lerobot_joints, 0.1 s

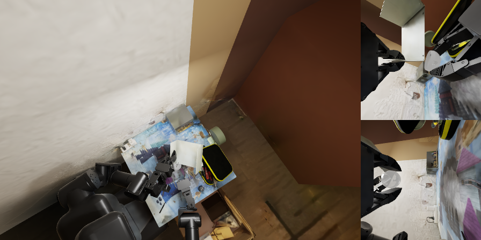R joints -36 -33 79 -81 137 31 -19, 397 97 166, 26 97 5, -97 26 0, 54. L joints -2 17 -39 -135 -140 -10 -91, 422 155 259, 80 44 -41, -59 72 -38, 3. Camera 371 19 1380, 17 23 -96, 81 -58 0
{"right_j1.pos": -35.6, "right_j2.pos": -32.6, "right_j3.pos": 78.5, "right_j4.pos": -81.4, "right_j5.pos": 136.9, "right_j6.pos": 31.4, "right_j7.pos": -18.9, "right_grip.pos": 57, "left_j1.pos": -2.1, "left_j2.pos": 17.1, "left_j3.pos": -38.8, "left_j4.pos": -135.0, "left_j5.pos": -139.6, "left_j6.pos": -10.1, "left_j7.pos": -91.0, "left_grip.pos": 3}

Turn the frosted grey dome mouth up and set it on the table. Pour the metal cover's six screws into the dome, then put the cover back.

{"right_j1.pos": -34.5, "right_j2.pos": -35.7, "right_j3.pos": 78.9, "right_j4.pos": -84.7, "right_j5.pos": 137.9, "right_j6.pos": 31.7, "right_j7.pos": -17.3, "right_grip.pos": 49, "left_j1.pos": -3.2, "left_j2.pos": 16.2, "left_j3.pos": -35.9, "left_j4.pos": -134.8, "left_j5.pos": -136.2, "left_j6.pos": -11.4, "left_j7.pos": -93.0, "left_grip.pos": 0}
